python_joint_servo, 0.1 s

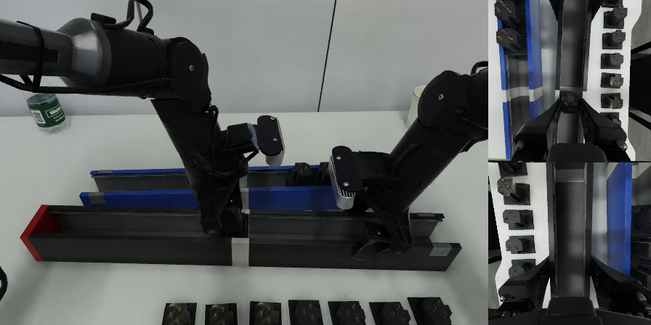R joints 13 106 -59 22 46 -91, 308 -170 46, 0 28 -96, 100 -3 -1, 62. L joints -37 116 -86 -16 56 63, 315 8 82, -3 -28 -96, -100 2 2, 32. Camera 8 -5 435, 76 -1 -65, -1 -100 0
right.servo_j([0.223, 1.856, -1.026, 0.381, 0.797, -1.580])
right.gripper.move(0.062)
left.servo_j([-0.646, 2.026, -1.501, -0.272, 0.982, 1.096])
left.gripper.move(0.032)

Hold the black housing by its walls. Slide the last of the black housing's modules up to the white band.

right.servo_j([0.223, 1.847, -1.029, 0.379, 0.803, -1.579])
right.gripper.move(0.054)
left.servo_j([-0.657, 2.049, -1.516, -0.258, 0.975, 1.089])
left.gripper.move(0.072)
